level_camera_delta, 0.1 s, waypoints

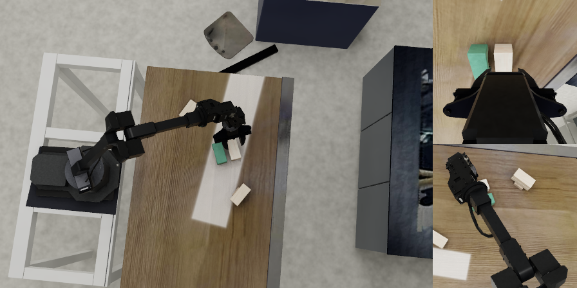R 48 1280 217, 10 94 -32, 96 -1 26, 36. Camera 1347, 0 99 16, 100 0 0

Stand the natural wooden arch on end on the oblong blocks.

R498506504499497500499
